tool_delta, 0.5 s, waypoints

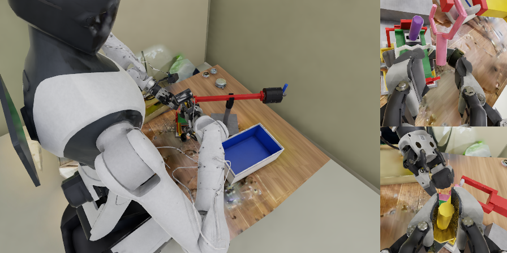R -26 639 581, -44 26 86, 86 -16 49, 13. L -64 722 645, 80 47 -37, -18 -40 -90, 33. Camera 919, 0 81 58, 100 0 0

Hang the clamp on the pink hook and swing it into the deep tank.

R475494501501493502498 L500500514500500500501
